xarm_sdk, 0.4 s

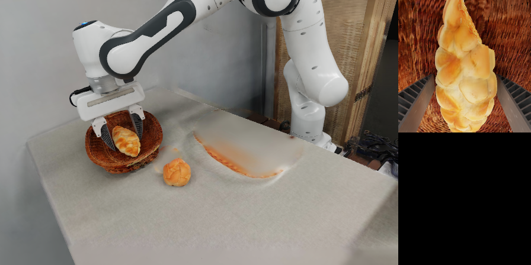R 548 -334 22, 1 0 -100, -99 11 0, 86. Camera 744 398 473, -47 -70 -54, -77 62 -13
arm.set_servo_cartesian([547.8, -334.0, 22.3, -179.7, 0.2, -96.2])
arm.set_gripper_position(845)

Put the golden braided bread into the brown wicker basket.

arm.set_servo_cartesian([548.4, -334.4, 48.8, -179.8, 0.2, -96.1])
arm.set_gripper_position(846)
